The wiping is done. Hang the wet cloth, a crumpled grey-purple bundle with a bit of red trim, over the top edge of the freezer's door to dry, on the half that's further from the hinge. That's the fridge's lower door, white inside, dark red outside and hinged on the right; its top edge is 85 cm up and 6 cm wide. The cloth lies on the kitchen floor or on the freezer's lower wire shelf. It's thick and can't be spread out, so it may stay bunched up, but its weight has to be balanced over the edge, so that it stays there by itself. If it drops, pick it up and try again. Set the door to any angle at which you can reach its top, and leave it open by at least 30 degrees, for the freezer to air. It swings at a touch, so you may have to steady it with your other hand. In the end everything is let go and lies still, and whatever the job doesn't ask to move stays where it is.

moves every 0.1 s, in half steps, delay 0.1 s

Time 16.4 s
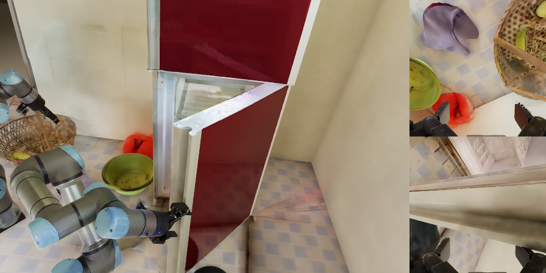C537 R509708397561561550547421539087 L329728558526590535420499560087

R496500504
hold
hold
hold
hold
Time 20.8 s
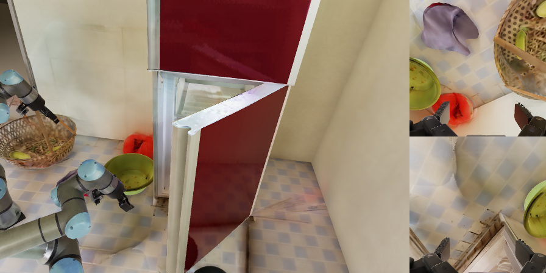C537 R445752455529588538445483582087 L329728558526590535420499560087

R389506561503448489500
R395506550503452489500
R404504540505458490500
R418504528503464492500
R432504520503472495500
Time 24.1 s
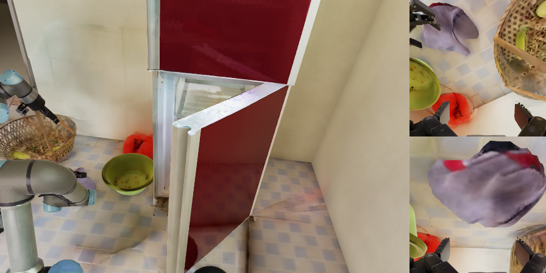C537 R354797530498566575400500497087 L329728558526590535420499560087

R463528498
R483512499
hold
hold
hold
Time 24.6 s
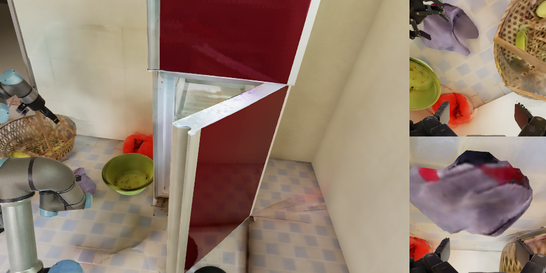C537 R348802529496564577400500494087 L329728558526590535420499560087

hold
R500506506500500500460
R499510508500500500460
R499514511500500500460
R499512511500500500470
R499508508500500500485
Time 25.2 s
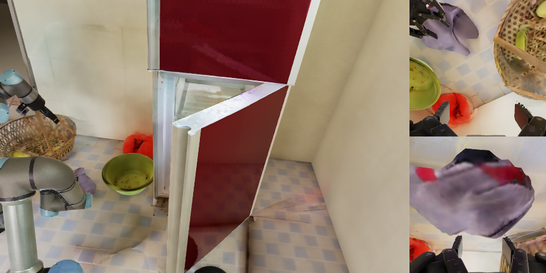C537 R348804531496564577400500495046 L329728558526590535420499560087

R500508506
R498508504
R500510506
R500508506
R500508503
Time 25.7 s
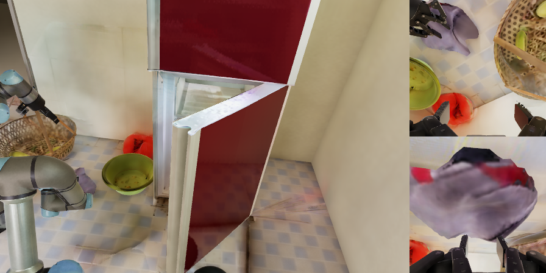C537 R347806532496564577400500495042 L329728558526590535420499560087

R500508503
R500506503
R500506503
R500506503
R500506500
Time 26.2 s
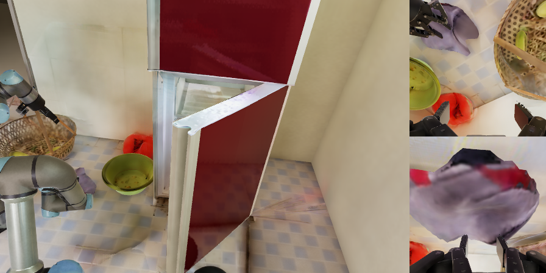C537 R347808533496564577400500495042 L329728558526590535420499560087

R500506500
R500506500
R501508499
R501508499
R501508499
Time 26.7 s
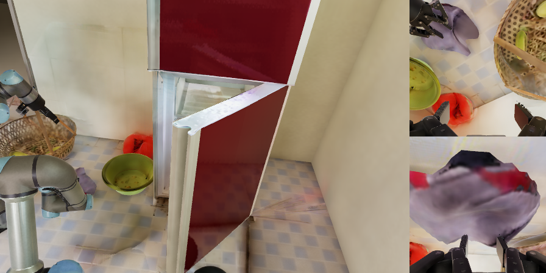C537 R347809533496564577400500495042 L329728558526590535420499560087

R500510497
R500510497
R500512497
R500510497
R500508497
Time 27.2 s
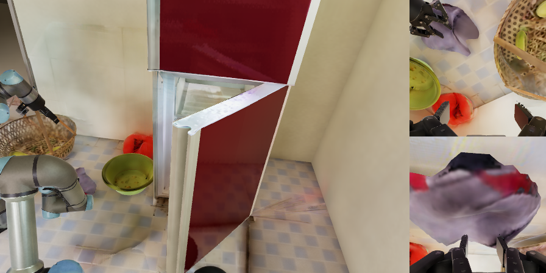C537 R347809533496564577400500495042 L329728558526590535420499560087

R500506497
R501506499
R501506499
R501506499
R500506497
R500506497
R500506497
R501506499
R501506499
R500506497
R500506497
R500506497
R501506499
R501506499
R500506497
R500506497497500500460
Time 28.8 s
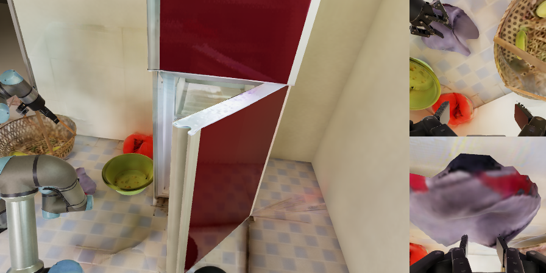C537 R347810533496564577400500495042 L329728558526590535420499560087

R500506497497500500460
R501506499497500500460
R503506497499500499473
R500504494497500500487
R500508494497500500491
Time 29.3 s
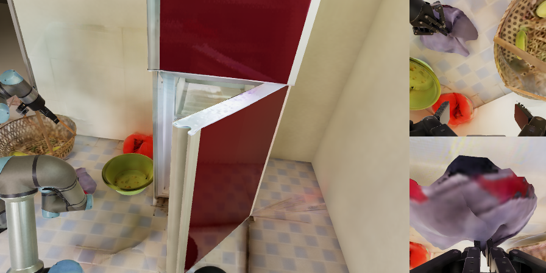C537 R347809533496564577400500494009 L329728558526590535420499560087

R500504494497500500491
R500504497499500499491
R500504497
R500504497
R500504497
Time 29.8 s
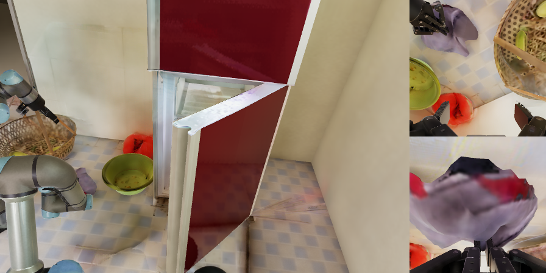C537 R347809533496564577400500495009 L329728558526590535420499560087

R500504497
hold
hold
hold
hold
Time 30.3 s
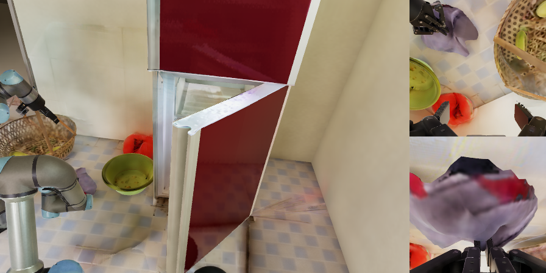C537 R347809533496564577400500495009 L329728558526590535420499560087

hold
hold
hold
hold
hold
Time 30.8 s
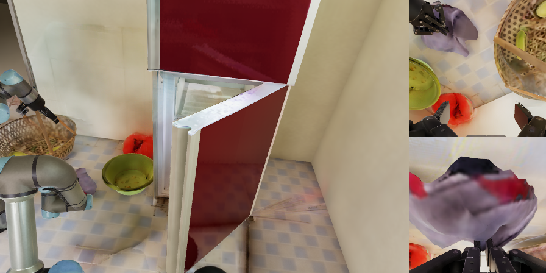C537 R347809533496564577400500495009 L329728558526590535420499560087

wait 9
R500492494
R501480492
R499468490
R498466491
R498466491
R499468490
